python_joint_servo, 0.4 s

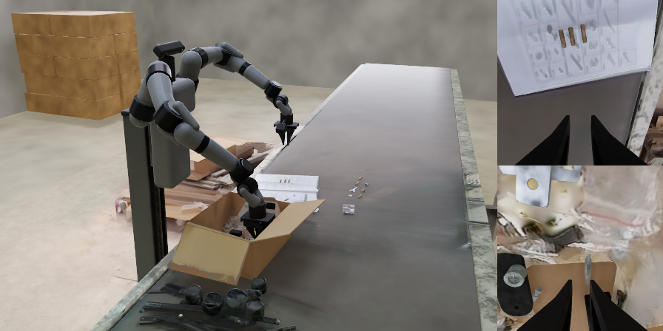R joints -62 46 -86 -81 10 28 -41, 445 -264 36, 9 0 -100, 99 -9 9, 15. L joints -70 84 -82 -103 2 10 -60, 350 392 176, 0 0 -100, -100 -2 0, 18. Camera 903 -1660 839, -32 89 -34, 94 34 0
right.servo_j([-1.077, 0.798, -1.498, -1.416, 0.175, 0.480, -0.712])
right.gripper.move(0.015)
left.servo_j([-1.230, 1.464, -1.426, -1.798, 0.027, 0.167, -1.053])
left.gripper.move(0.018)

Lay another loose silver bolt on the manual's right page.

right.servo_j([-1.077, 0.803, -1.490, -1.416, 0.173, 0.470, -0.702])
left.gripper.move(0.019)
